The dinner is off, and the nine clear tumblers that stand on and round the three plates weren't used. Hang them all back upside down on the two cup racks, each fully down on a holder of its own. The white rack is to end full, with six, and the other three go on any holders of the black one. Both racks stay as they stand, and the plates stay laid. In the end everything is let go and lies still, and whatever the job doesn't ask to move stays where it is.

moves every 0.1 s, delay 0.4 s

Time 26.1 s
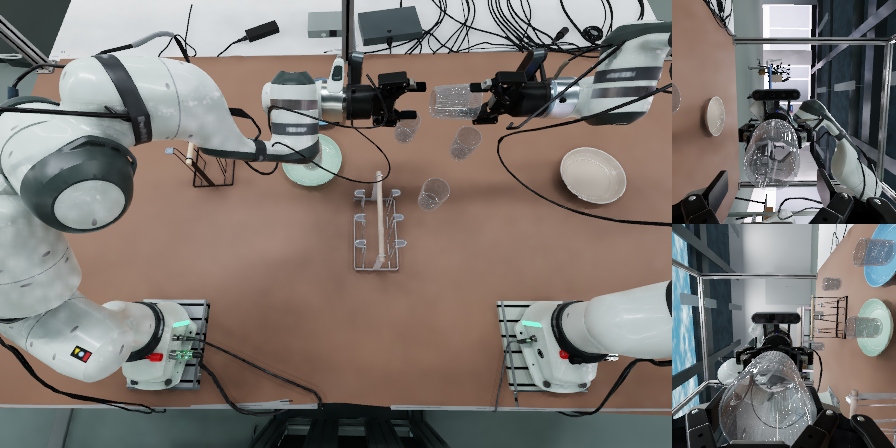C571 R567647373400500500500600500080e639567284 L549646373600501500501400499089e410587301

hold
R500501499 L511502501
R500501498 L520504502499500500500
R500501498 L530504503
R500501498 L539505505
L538505506
L533506508
L524506509
L516506510
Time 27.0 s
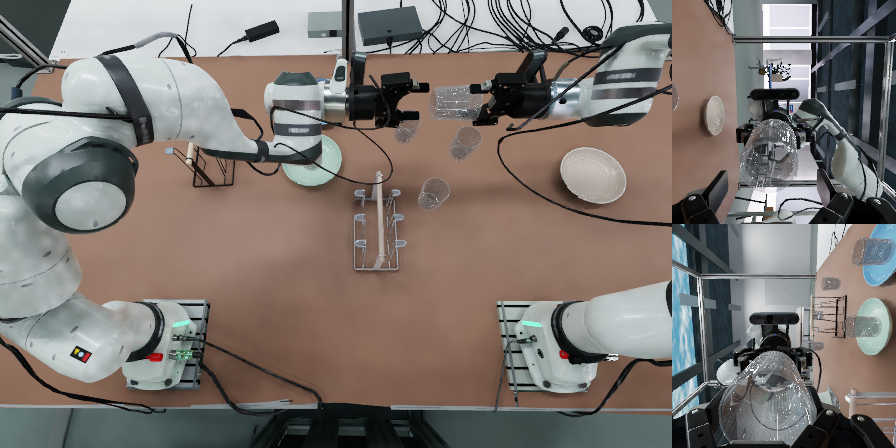C571 R567647373400500500500600499080e639567284 L551646372600501500501400499089e411587301

L511505510
L509504508
L509504507498500501491
L509504507498500501491
R500500500 L509504505498501501483
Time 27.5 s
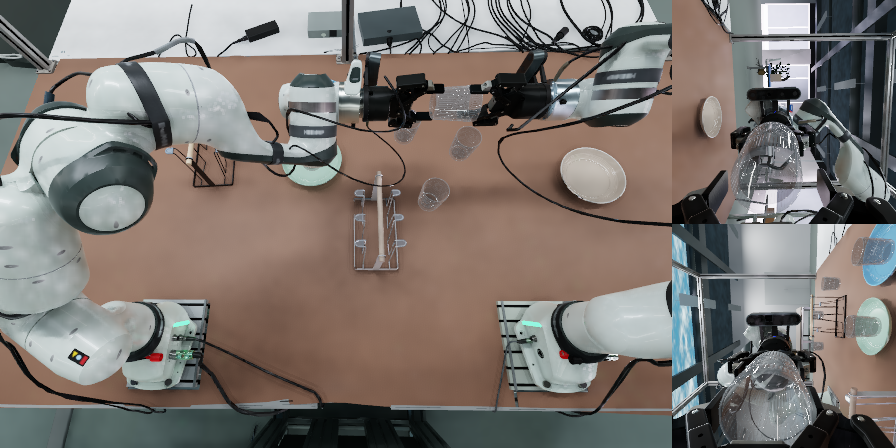C571 R567647373400500500500600499080e639567283 L558646372600500500500400498089e414591302

L507504503499501501491
R500499500 L505503501500501501486
L502500499500502500494
L500499499501502501479
L498499498501501501481
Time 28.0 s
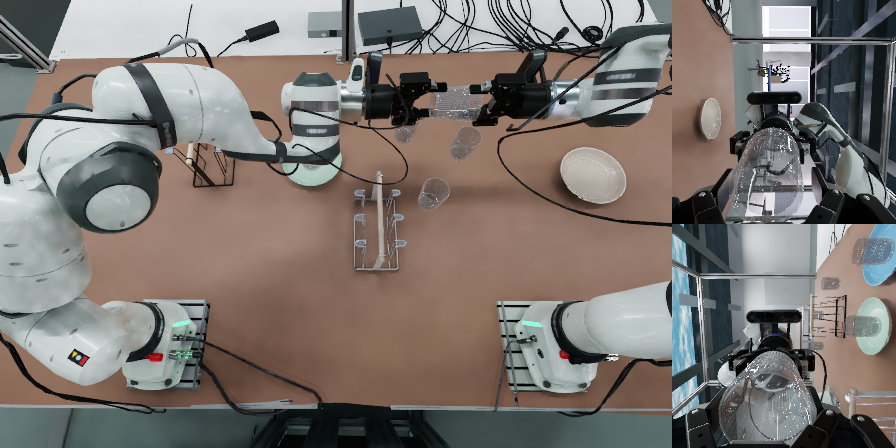C571 R567647372400500500500600499080e639567283 L559646373600500501500400500075e415593303

L498499498501501501460
L498499498500501500460
R500500499500500500514 L498499498500501500460
R500500499500500500509 L498499498
R500500499500500500509 L498499498
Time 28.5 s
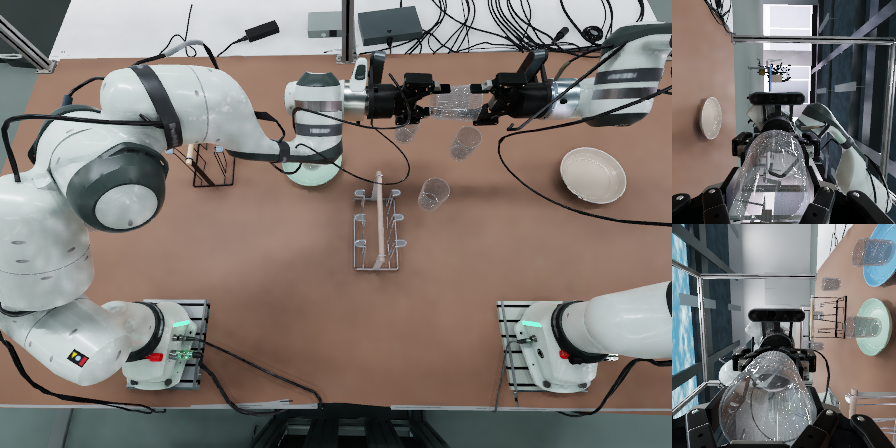C571 R567647373400501501501600500080e639567283 L561647374600500500500400500069e416594304

R500500499500500500505 L498498498
R504500500 L496497498500500500490
R508501500 L493497498500501501490
R517501500500500499500 L485497497500503505490
R527502501500500498500 L477498496500505508490
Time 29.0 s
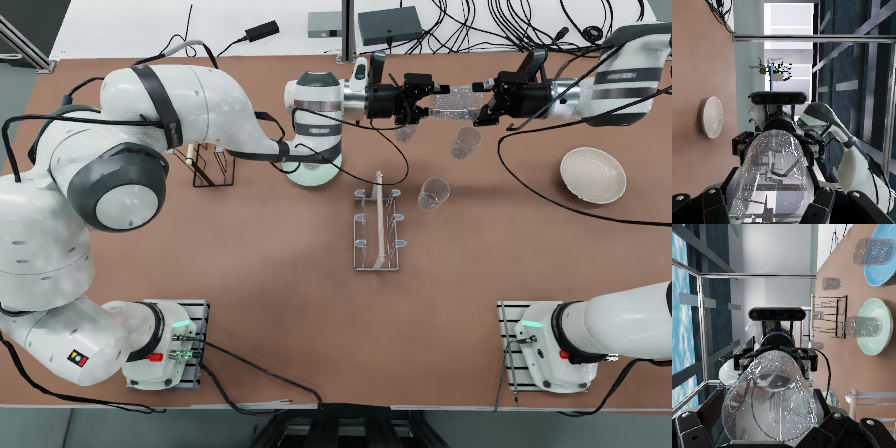C571 R567647372400500500500600500088e639567283 L561647374600501499501400500069e416594304

R536503502500498494500 L469498494500508513490
R542503502500497491500 L463499491501510516490
R541505504500495486500 L462499486502512518490
R537507507499494482500 L463498483502513520490
R532512510499494479500 L466499479503514520490
R529517513499494477500 L468500477504514521490
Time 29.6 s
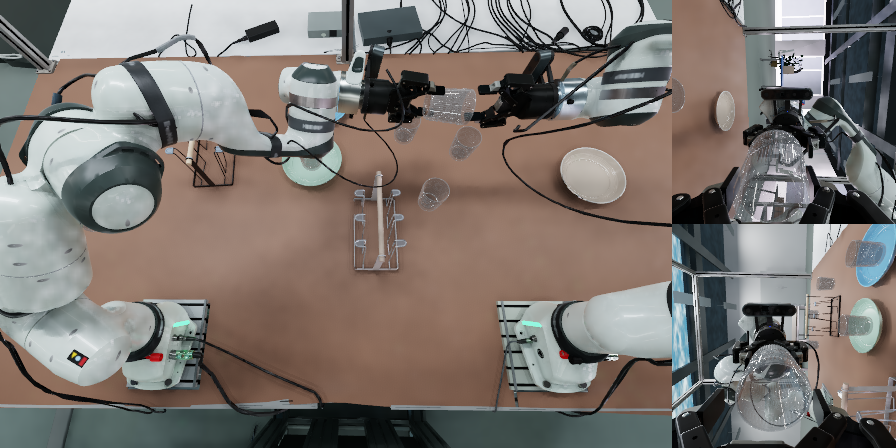C571 R573649372400505500505600501088e640567282 L557649374599511493511401499069e415592303

R526522514500494476500 L471501476505514520490
R525525515500495475500 L474502476506514520490
R523528515500495475500 L476501476507514519490
R520529515500495475500 L478500478507514519490
R516530515501496475500 L479499478508514518490
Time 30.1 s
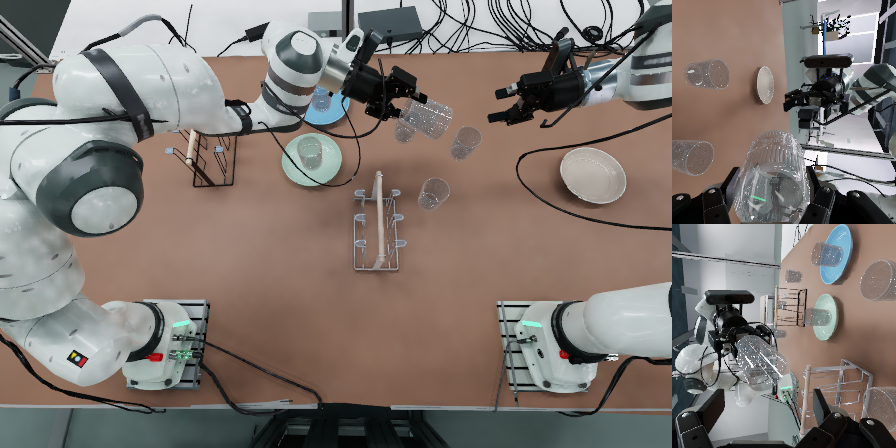C571 R585653372404528492527596505088e642566280 L544651369589538476537408490069e412587300

R515531515501496475500 L480499479509515518490
R513533515502496475500 L480500479510515518490
R513534514502496475500 L480500479511515517490
R512534513502497475500 L481500478512515516490
R511535513503498475500 L481500478512516516490
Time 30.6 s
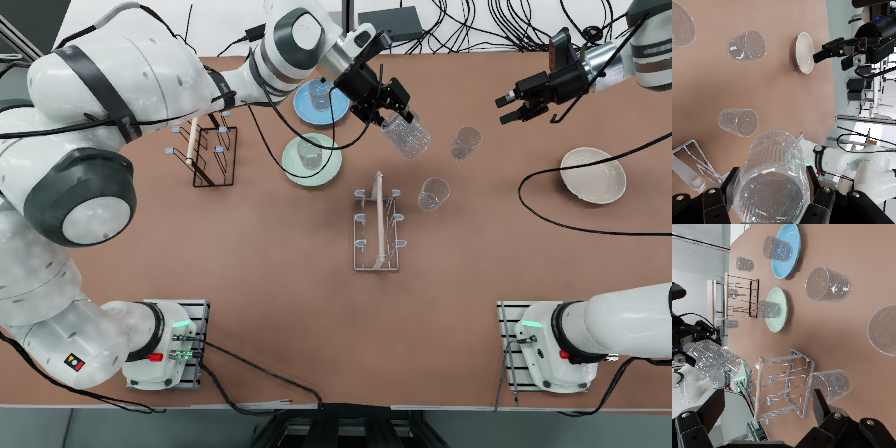C571 R594664375420559488558581512088e641566279 L533655360567566466559425471069e412584295

R510536512503498475500 L480500477513516516490
R509538510503498476500 L480500477513516516490
R508541507503499476500 L480501477514516515490
R508543506504499476500 L480502477514516514490
R507544505504500476500 L479504477515516514490
